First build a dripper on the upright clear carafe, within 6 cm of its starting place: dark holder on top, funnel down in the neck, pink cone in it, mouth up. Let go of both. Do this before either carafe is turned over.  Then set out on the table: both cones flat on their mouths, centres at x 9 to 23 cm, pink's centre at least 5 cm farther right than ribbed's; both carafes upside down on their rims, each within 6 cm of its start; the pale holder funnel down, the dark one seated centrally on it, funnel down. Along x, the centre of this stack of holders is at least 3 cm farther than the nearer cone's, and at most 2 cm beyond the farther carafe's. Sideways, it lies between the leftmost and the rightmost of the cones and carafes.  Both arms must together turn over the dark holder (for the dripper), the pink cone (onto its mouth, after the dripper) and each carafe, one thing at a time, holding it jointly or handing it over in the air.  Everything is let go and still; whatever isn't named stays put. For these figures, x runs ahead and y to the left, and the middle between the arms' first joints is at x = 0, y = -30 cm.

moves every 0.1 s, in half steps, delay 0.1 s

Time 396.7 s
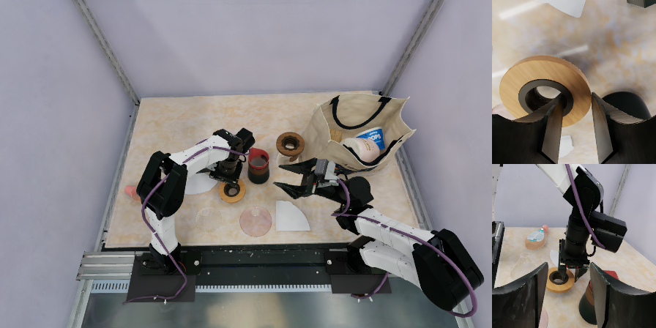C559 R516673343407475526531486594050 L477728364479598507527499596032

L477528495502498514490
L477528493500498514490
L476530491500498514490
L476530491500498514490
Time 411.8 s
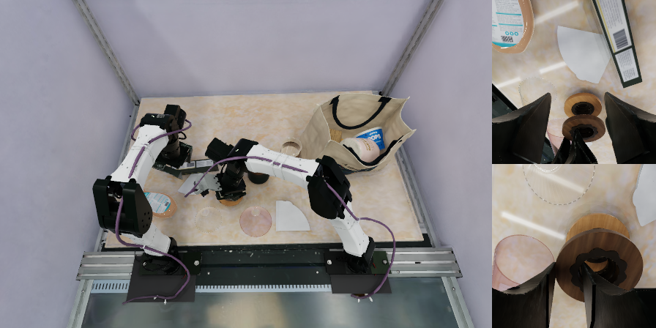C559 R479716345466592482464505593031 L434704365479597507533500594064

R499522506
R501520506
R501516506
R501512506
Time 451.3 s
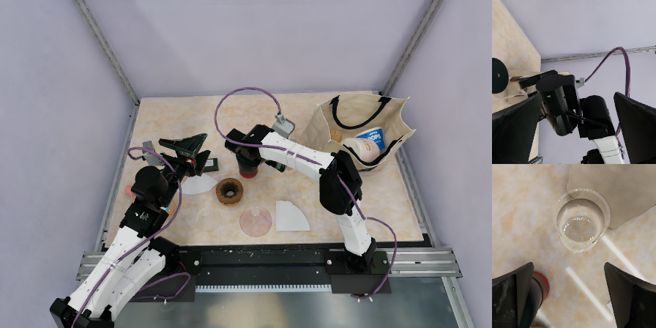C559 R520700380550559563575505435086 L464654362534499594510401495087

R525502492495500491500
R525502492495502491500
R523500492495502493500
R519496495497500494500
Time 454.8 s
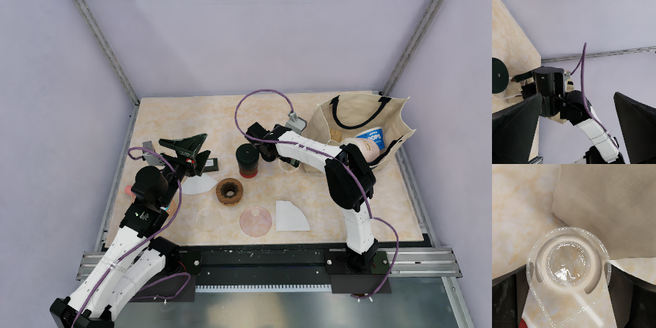C559 R534712390554559561576498435086 L464654362534499594510401495087

R496500503500500502460
R496500501500500502460
R496498501500500502460
R498500500500500502460
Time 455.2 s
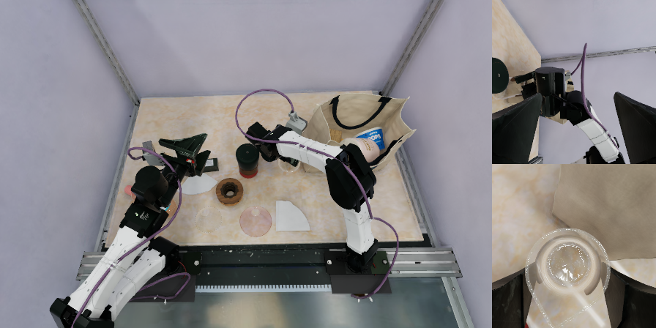C559 R534712390553559561575499434076 L464654362534499594510401495087

R498500500500500502460
R498490500 L517504493497500494500
R498482500 L534510487497500490500
R498468498 L559516479495500483500
R498454498499500504490 L567524478495496479500
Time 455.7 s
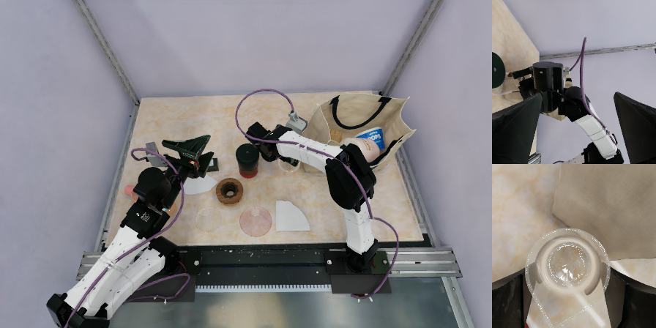C559 R534712390553559561575499434076 L468654360537499593508400496087

R498444498 L560522485494490477500
R497430496502502510490 L555516490496484474500
R499422492504502514490 L553508490497482470500
R500420488503502518490 L553504488497482468500
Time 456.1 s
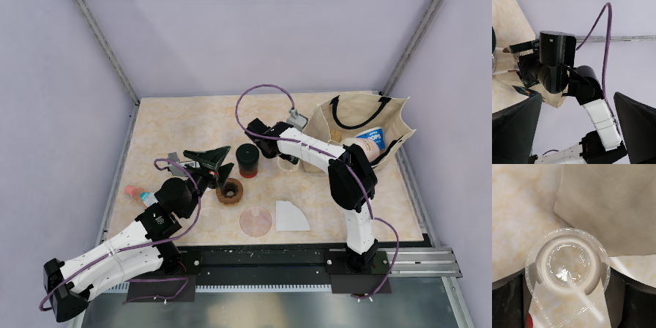C559 R533707389551562560576500435076 L482660354541501591501400500087

R502416484504504524490 L558504485497484466500
R501416480502506528490 L556502485497484464500
R499418478503506530490 L556502483498484464500
R496414472502506536490 L558502481498486462500
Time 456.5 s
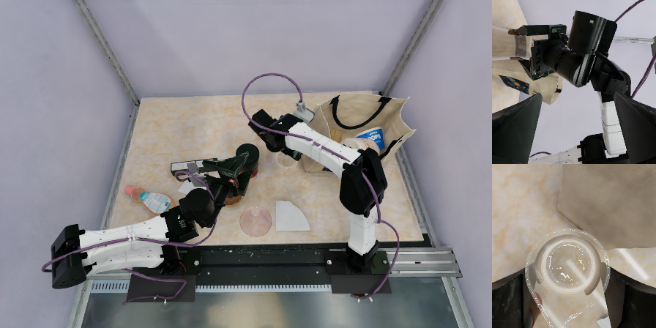C559 R533696386544568559575509434076 L497665350539500592490401504087

R495410468500506542490 L559502479496488462500
R494428475501506534490 L534490487499490466500
R493434471504506538490 L525482492499490470500
R491442467504508540490 L522472497499492470500
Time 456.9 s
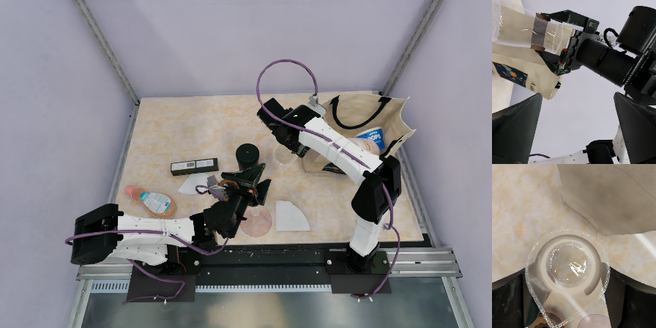C559 R533685382533574559571522433076 L506670346537498593482402505087

R487454457505508548490 L522474501498494476500
R486460450508510553490 L523478505499498482500
R486476448508510555490 L512478512500498488500
R477482455511510557490 L511480519500498490500
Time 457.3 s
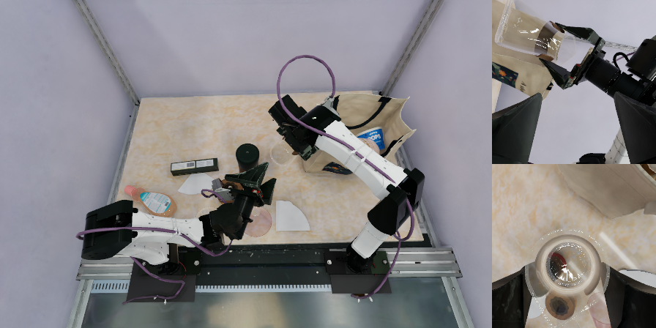C559 R533678375521578560564536432076 L508669347534496594475403505087

R465480469513508561490 L511486521
R458476478514506563490 L512488524499500496500
R454464489514502565490 L514490522
R453454497514498567490 L515488518
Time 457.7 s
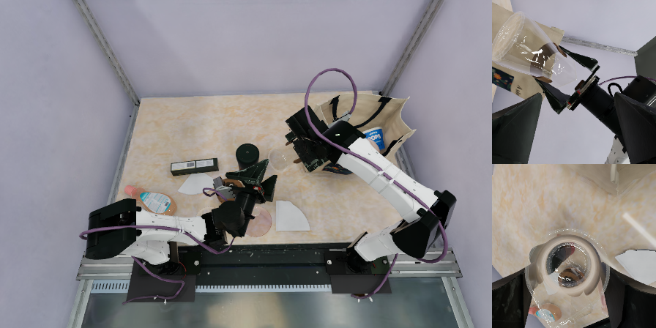C559 R533676366502578562549553431076 L509668349532496595472404505087

R457460509512498553490 L516494512
R457462513512496549490 L515498508
R456464515509494543490 L513498506
R458466515509494543490 L513496508500504502500
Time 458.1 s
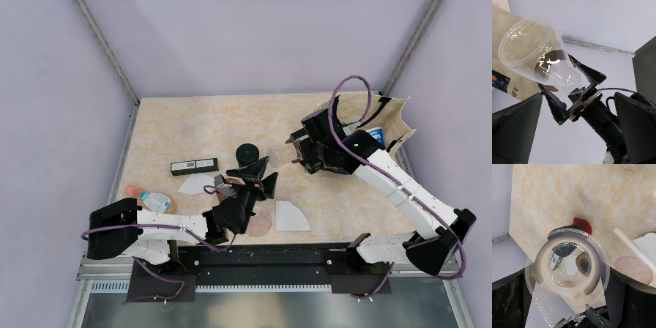C559 R532672364488576564539563433076 L509668350532495595472404505087

R462466516510496537490 L511496508
R464462514509494535490 L511496506
R464462514509494535490 L511498504
R466462515509494535490 L511498504
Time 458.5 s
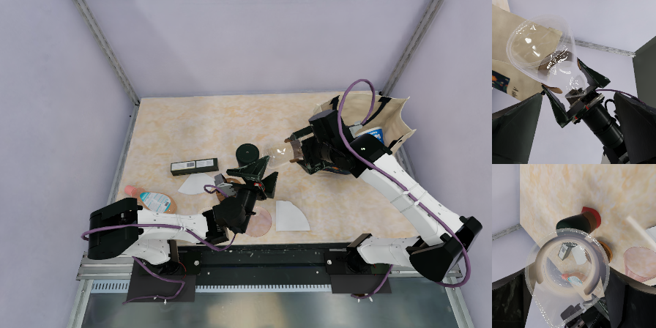C559 R530669363477573564532568434076 L509668351532495595472404505087

R468468515510496529490 L511498504
R468466515510496529490 L511498504
R466466517510496527490 L507498503
R469470519510496525490 L504500501
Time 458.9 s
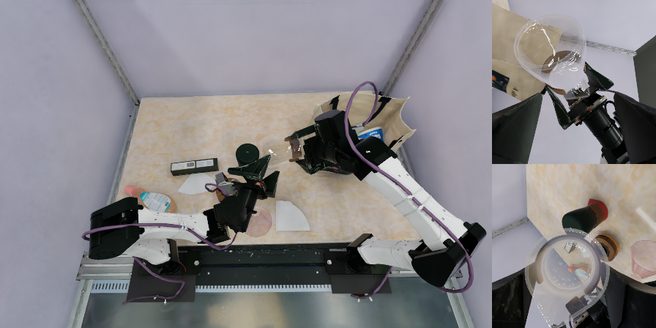C559 R530668363472571565528571435076 L511667351533495594472404505087

R470472519509498521490
R472474518509498519490
R474474518509498517490
R475476520509498517490
